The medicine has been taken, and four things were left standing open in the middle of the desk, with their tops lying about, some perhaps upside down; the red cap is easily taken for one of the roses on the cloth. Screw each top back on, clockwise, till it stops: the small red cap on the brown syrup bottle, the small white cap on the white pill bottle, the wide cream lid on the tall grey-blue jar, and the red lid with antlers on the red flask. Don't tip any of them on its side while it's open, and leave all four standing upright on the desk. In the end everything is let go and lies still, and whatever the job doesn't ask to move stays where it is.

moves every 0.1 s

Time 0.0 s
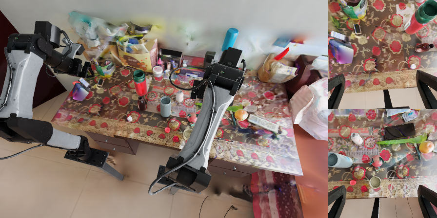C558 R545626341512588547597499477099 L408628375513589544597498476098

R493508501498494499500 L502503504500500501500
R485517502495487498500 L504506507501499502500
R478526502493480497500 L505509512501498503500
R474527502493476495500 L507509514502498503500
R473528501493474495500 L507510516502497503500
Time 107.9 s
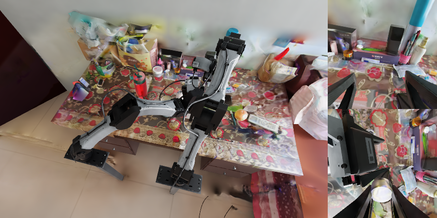C558 R550644382481592534529472592027 L541665393522517596596479482068

R491522520496489493490 L487527481503482507500
R484522518495489493490 L485531480504483508500
R481521515495490494490 L481532482504483508500
R479519513495490494490 L478532487504483509500
R479519513495490494490 L476533488504483509500
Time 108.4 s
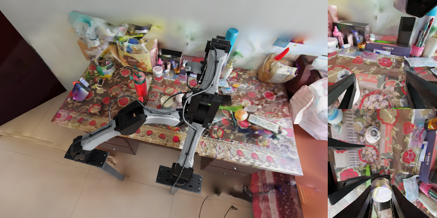C558 R545656388485596523515480597027 L538676384506514599599488496068

R478520511494490494490 L474534492504485510500
R476521509493491493490 L472534496504486510500
R476520508494491493490 L470535499504486510500
R476520508494491493490 L468541499503486512500
R484511506496494496490 L473536499502489510500
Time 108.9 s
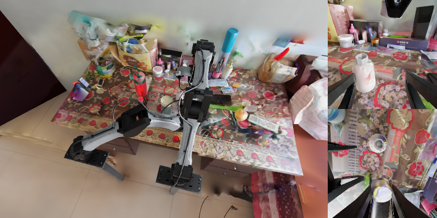C558 R537667391491599510503490599027 L532685382493511599600496507068

R485511505497494496490 L477528504501492508500
R486509505498494496490 L480519508501493506500
R483510504497494496490 L482517510501494506500
R485509504498495497490 L483517508501495506500
R487508504498496497490 L482519510500495507500
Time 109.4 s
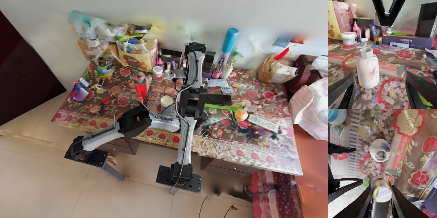C558 R533672392495600505497495600027 L531687382491510599599495509068

R489504502499496498490 L481520511499494509500
R489505503499497498490 L482518512500494508500
R488505502499497499490 L483517512500494507500
R488506502498496499490 L483516512500495506500
R488506502498497499490 L483516512500495507500
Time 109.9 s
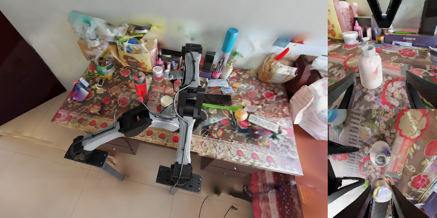C558 R531675393498600502494498600027 L529688384490510599599496510068

R489506504499497498490 L483517512500495507500
R490502502500497499490 L484518510499495508500
R492497502 L484519508499495509500
R493497501 L485518508499495508500
R494497501 L486515508500496506500
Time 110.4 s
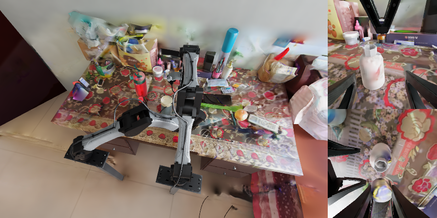C558 R530677393500600501492499600027 L528689385489510599599499511068

R493497501 L487513508500496505500
R493496501 L488512506500496505500
R494497501 L490509503500497505500
R496497502 L494505500500498503500
R498497501 L497502499
